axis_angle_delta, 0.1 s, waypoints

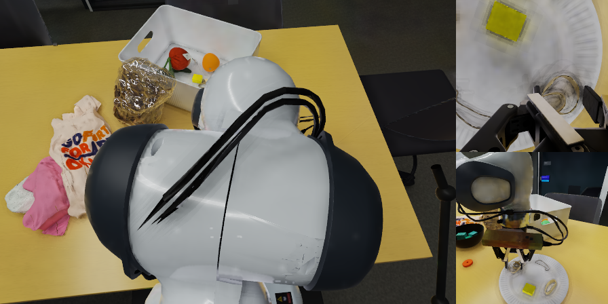R 378 -144 31, -6 7 -100, -42 90 9, 50. Camera -7 -8 820, 47 -9 -88, -19 -98 0

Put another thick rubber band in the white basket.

position: 0.1 -0.1 0.1; rotation: -0.37 -0.51 -0.77 0.2; gripper: 0.1
